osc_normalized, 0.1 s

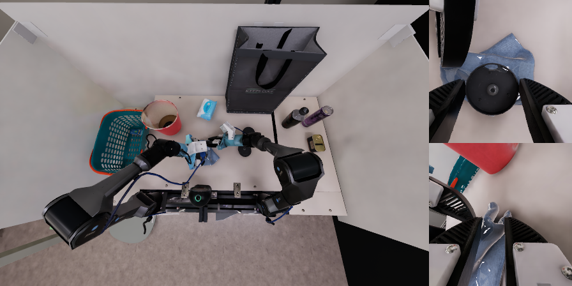R 306 8 51, 8 90 -42, 64 -38 -67, 29. L 238 48 59, 9 -43 -90, -99 -16 -2, 71. Camera 110 -25 690, 28 0 -96, 1 -100 0

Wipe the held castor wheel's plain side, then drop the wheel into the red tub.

[0.000, 0.000, 0.000, 0.000, 0.000, 0.000, 0.40, -0.060, -0.011, -0.006, 0.000, 0.000, 0.000, -0.17]
